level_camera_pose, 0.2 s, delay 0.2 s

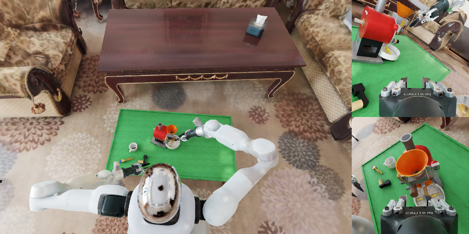R 50 1256 569, -66 74 10, 50 33 80, 38. L -150 1327 389, 87 33 37, 49 -48 -73, 33. Camera 1651, 2 86 51, 100 -2 0
R512814392434574510550533580038 L462832347587533537549452427033

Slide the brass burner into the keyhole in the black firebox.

R512814392434574510550533580040 L448834349582547533551468420033
